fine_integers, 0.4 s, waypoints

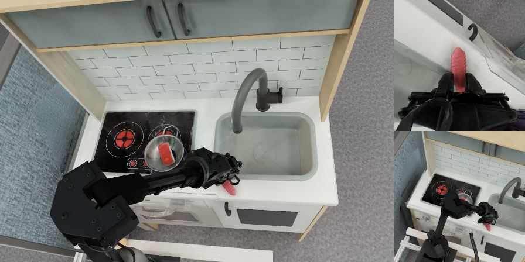R 233 -154 81, 18 10 -98, -61 79 -3, 19. Camera 8 -251 764, 44 22 -87, 13 -97 -19
23267,-15446,8126,-9510,27824,494,1852

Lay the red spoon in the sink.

22914,-14796,10719,-9383,27964,867,0
